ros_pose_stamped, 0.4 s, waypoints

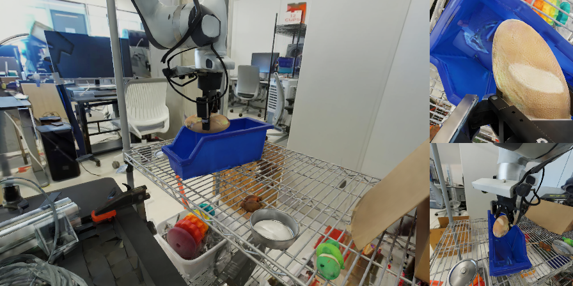R 623 296 142, 3 1 -100, 81 59 3, 65. Camera 231 -254 333, 56 75 -35, 80 -59 3
pose: {position: {x: 0.6230, y: 0.2961, z: 0.1424}, orientation: {x: 0.455, y: 0.890, z: 0.012, w: 0.009}}
gripper: {position: 0.0653}

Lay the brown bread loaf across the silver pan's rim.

pose: {position: {x: 0.6097, y: 0.2879, z: 0.1893}, orientation: {x: 0.459, y: 0.889, z: 0.000, w: 0.003}}
gripper: {position: 0.0256}
